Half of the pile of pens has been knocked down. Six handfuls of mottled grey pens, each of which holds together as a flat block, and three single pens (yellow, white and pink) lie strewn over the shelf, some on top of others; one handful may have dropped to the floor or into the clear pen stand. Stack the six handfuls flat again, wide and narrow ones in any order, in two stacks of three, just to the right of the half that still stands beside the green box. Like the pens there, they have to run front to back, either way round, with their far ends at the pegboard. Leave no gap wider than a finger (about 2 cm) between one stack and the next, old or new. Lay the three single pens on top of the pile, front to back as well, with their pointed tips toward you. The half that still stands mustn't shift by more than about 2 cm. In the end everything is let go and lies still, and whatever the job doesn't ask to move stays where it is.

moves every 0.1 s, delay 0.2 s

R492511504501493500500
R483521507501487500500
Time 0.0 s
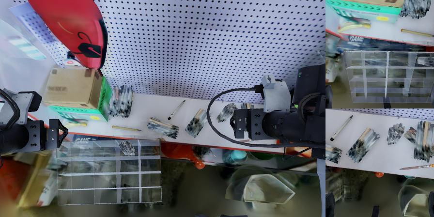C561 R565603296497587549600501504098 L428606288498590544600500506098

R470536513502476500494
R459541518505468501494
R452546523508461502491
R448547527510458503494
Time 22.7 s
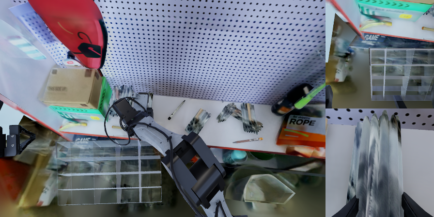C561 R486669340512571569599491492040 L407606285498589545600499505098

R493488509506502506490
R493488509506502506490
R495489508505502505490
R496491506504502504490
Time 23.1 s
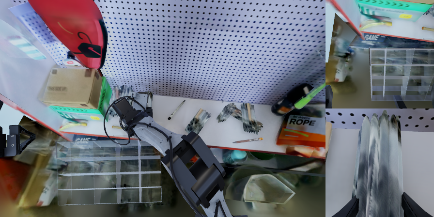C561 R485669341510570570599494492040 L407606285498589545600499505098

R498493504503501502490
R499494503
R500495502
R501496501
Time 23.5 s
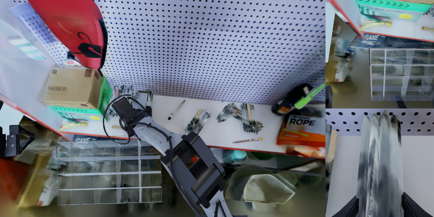C561 R484668342508569572600498491040 L407606285498589545600499505098

R501496501
R501496501
R501496501
R501496501
R500496501
R500497501
R500497501
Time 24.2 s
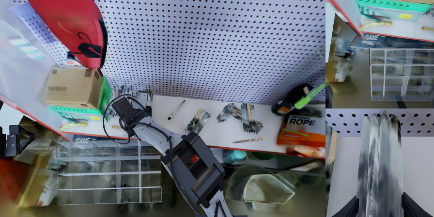C561 R484667342508568572600498490040 L407606285498589545600499505098

R500497501
R500497500
R500498500
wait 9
R500502500
R500505501
R500508501
R500510501
R500512501
R500514501
R501514500499500500521
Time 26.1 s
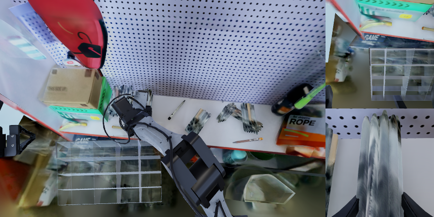C561 R484667343508568573599499490040 L407606285498589545600499505098

R501515499499500499521
R502515499499500499519
R502517497
R502518496497500499500
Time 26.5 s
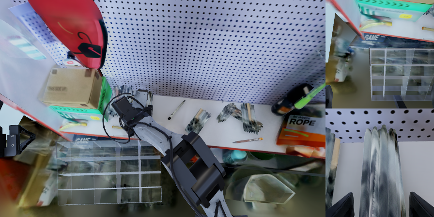C561 R483666344508566574599500489059 L407606285498589545600499505098

R502519495497500498500
R501506486496500498500
R499493478496500498500
R498474468497500498500
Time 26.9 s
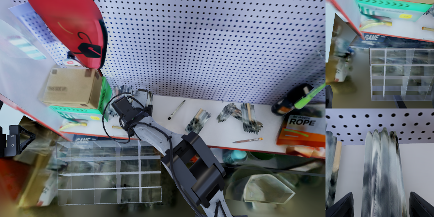C561 R483666344508566575599501489059 L407606285498589545600499505098

R495454461
R511447461502498501500
R530451466505497502500
R555470473506497500500
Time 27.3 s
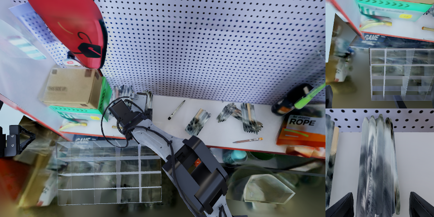C561 R483662336509568573600497490059 L407606285498589545600499505098

R564482483507495500500
R569487489509493501500
R567485491511490503500
R564480492513488504500
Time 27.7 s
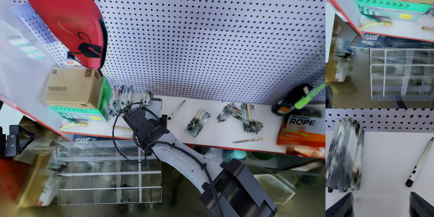C561 R502656326510566575600495491059 L407606285498589545600499505098

R561477493515486505500
R559477493515484505505
R559479493515482504505
R555480493515481503505
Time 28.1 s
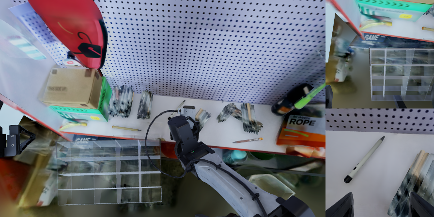C561 R532656320508560579600496493060 L407606285498589545600499505098

R550481492515480502500
R544482492514478502500
R540483492514478501500
R534484494513477501500
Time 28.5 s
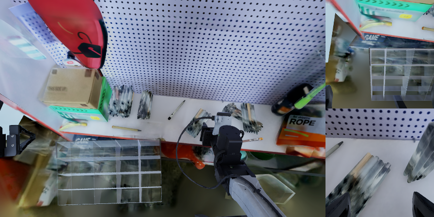C561 R559654316504553585600499495065 L407606285498589545600499505098

R529486495513477501500
R514493503511478501507
R502496512510480501507
R490488515510483499500
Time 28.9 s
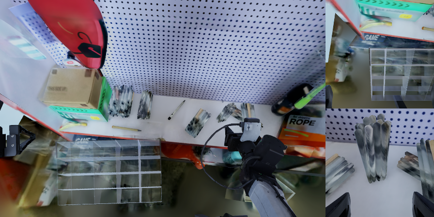C561 R580654312498546589600501502067 L407606285498589545600499505098

R489481514510487498500
R491478510509491498500
R493481508507493499500
R493483507506493499500
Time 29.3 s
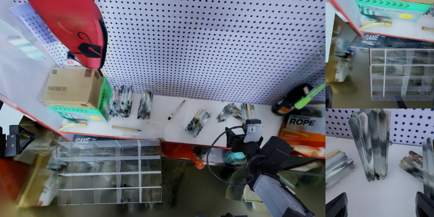C561 R580657314488544589599502512072 L407606285498589545600499505098

R493485506506494500500
R494487505505495500500
R496492503503497500500
R497495501
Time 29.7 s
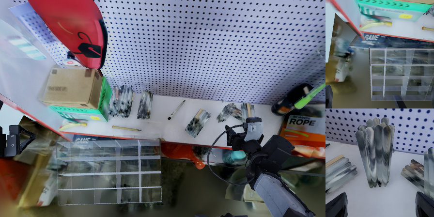C561 R579654315485541590599501516072 L407606285498589545600499505098

R499497500
hold
hold
hold
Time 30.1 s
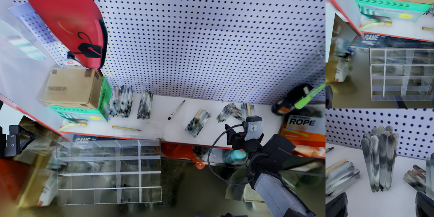C561 R578652316483539591598501518072 L407606285498589545600499505098

hold
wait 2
R498508509503500501500
R496514518506499502500
R495521528509499502500
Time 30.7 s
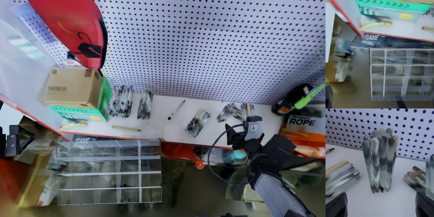C561 R578651316483538591598500518072 L407606285498589545600499505098

R493522532510499503500
R494512533511500502500
R497501534511502501500
R500493531510503499500
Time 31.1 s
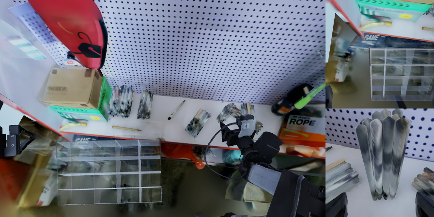C561 R576661323479535592598502521072 L407606285498589545600499505098

R500495526507503500500
R501500514503503501500
R501505507501503502500
R501507502499503502500
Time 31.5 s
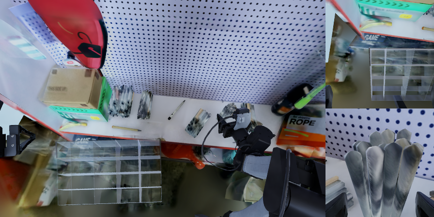C561 R575659332479526594598499522072 L407606285498589545600499505098

R501508501499502502500
R500508500498502502500
R500508500498502502500
R500508500498502502500
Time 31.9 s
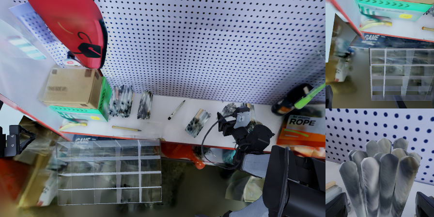C561 R575659333480524595598498521072 L407606285498589545600499505098

R499506500
R500503499
hold
hold
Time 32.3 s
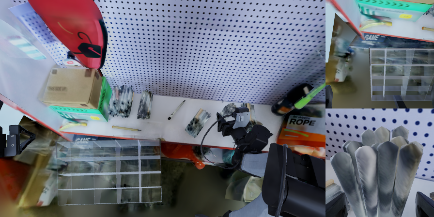C561 R575661333481526595598500519072 L407606285498589545600499505098

hold
R500501499500499500460
R500501499500499500460
R499500499500499500460
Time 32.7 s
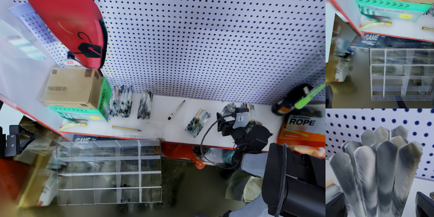C561 R575661333482526595598500519063 L407606285498589545600499505098

R499501499500499500462
R499501499500499500462
R499501499500499500462
R499496497498499500490
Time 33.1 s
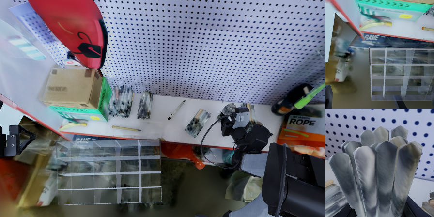C561 R575661333482525595598500519039 L407606285498589545600499505098

R499492496496499499490
R499486494492500499490
R499481493489500498490
R499483493484503496490
R501489494480507494490
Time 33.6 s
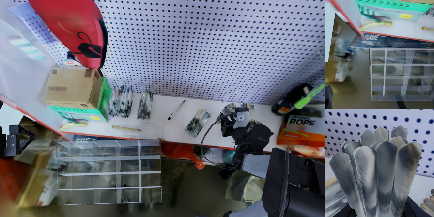C561 R575660332481530593598502520039 L407606285498589545600499505098

R500498492474510494490
R499506488469512494490
R500509484464513495490
R502508481462515495490
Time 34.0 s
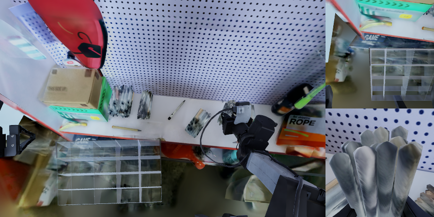C561 R573655330486547587599502515039 L407606285498589545600499505098

R502507477460516496490
R501507473459517497490
R501510470457518499490
R500514466455519501490
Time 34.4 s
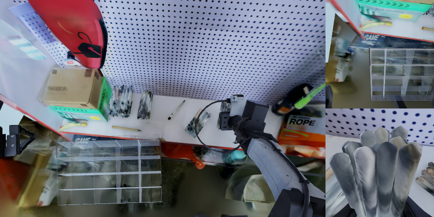C561 R572656329497573568600501504039 L407606285498589545600499505098

R499518464454518503490
R498517463455517503490
R499519465458516504490
R498521466460515505490
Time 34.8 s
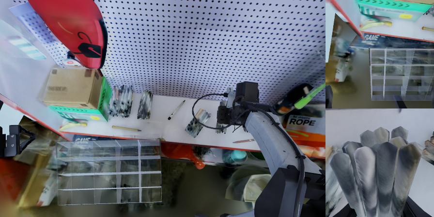C561 R571659326502593536599503488039 L407606285498589545600499505098

R498521468463513506490
R497519471464512506490
R498513474470510506490
R497508474473509506490
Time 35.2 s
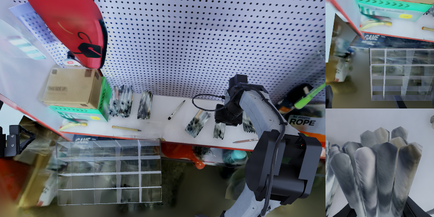C561 R570668323498600503597502475039 L407606285498589545600499505098

R497500475480506504490
R499493478486504502490
R499490481490502501490
R500489484492502501490
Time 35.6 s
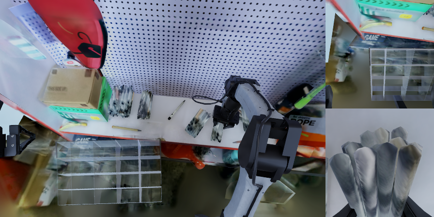C561 R570674321493598484595501468039 L407606285498589545600499505098

R500490486493501501490
R500490487494501500490
R500492488494501500490
R500494488495501500490
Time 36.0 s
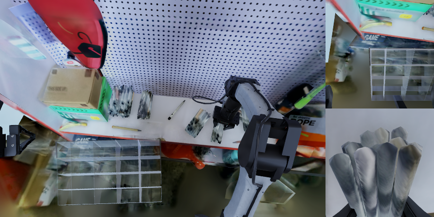C561 R569673320493598481594501467039 L407606285498589545600499505098

R501495491496500500490
R501497494
R501498497
hold
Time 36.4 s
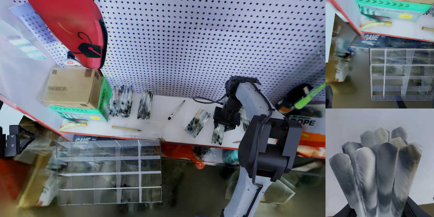C561 R569672317492597477594500466039 L407606285498589545600499505098

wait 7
R500504501
R500508501
R500512501
R500515500
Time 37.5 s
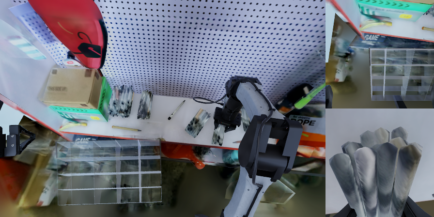C561 R569671317492597476594500466039 L407606285498589545600499505098

R499516498
R499516497
R499515496498500500528
R499513496498500501528
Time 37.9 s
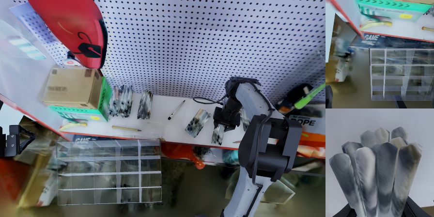C561 R570673318492597478594500466039 L407606285498589545600499505098

R499512495498500501525
R499512495
R499512495
R499511496
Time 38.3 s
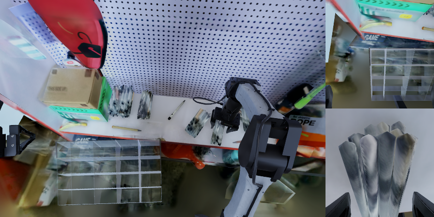C561 R570673318492597479594500466065 L407606285498589545600499505098

R500509497
R500506498504500498500
R500503498509500496500
R500497500518500493500
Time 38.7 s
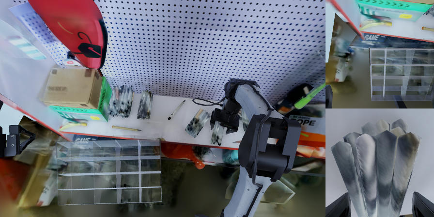C561 R569675317492597478594500466065 L407606285498589545600499505098

R500500500500500500500
R500500500500500500500
R501504510497500501500
R499503498
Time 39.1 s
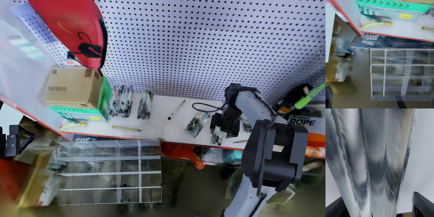C561 R569676315494598481594500466065 L407606285498589545600499505098

R498500496
R498500496
R498491496499500500500
R498483496501500499500
R498474495505500498500
R498466496511500496500
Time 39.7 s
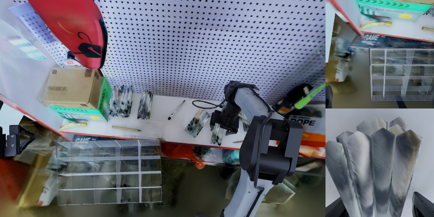C561 R570677316493598480594500466065 L407606285498589545600499505098

R497466496517500494500
R498471501523501492500
R497480504526501490500
R497486507528501490500
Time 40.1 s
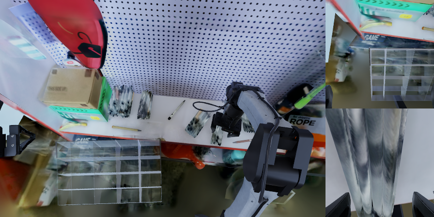C561 R569671312495599486594500466065 L407606285498589545600499505098

R498486510530501489500
R499483513533501488500
R499481516535501488500
R499480517536501488500
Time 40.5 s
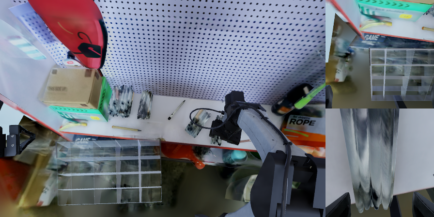C561 R567670306503600505594499467065 L407606285498589545600499505098

R500479519534502489500
R501478520532503490500
R502478521529503491500
R502478520526503493500
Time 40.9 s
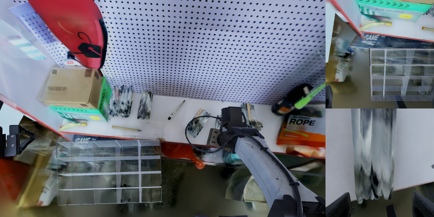C561 R566669303512595529595498468065 L407606285498589545600499505098

R502479520520502495500
R502480520516502497500
R501481518512502498500
R501484515510502498500
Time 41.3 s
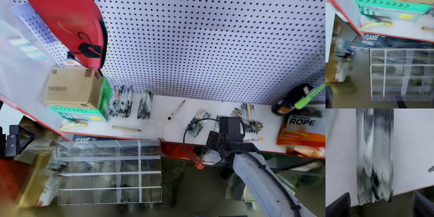C561 R566668304517589543594497467065 L407606285498589545600499505098

R500485512509502498500
R500485512509502499500
R500487510508501499500
R501491507505501500500
